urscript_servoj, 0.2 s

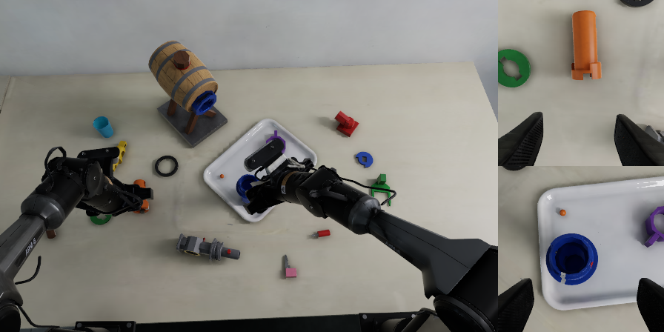R joints 40 96 -56 0 23 2, 313 -47 137, 44 34 -83, 61 -79 -1, 83. L joints -7 88 -50 -1 51 -12, 277 263 121, 15 -1 -99, 9 -100 2, 58. Camera 2 -4 857, 44 -1 -90, -3 -100 0
servoj([0.6911, 1.6694, -0.9790, -0.0053, 0.4082, 0.0384]) # right
rq_move(44) # right
servoj([-0.1190, 1.5319, -0.8805, -0.0176, 0.8870, -0.2172]) # left
rq_move(106) # left

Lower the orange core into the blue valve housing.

servoj([0.7281, 1.7696, -1.0423, -0.0022, 0.4257, 0.0269]) # right
rq_move(46) # right
servoj([-0.1128, 1.6690, -0.9820, -0.0366, 0.9426, -0.2378]) # left
rq_move(107) # left
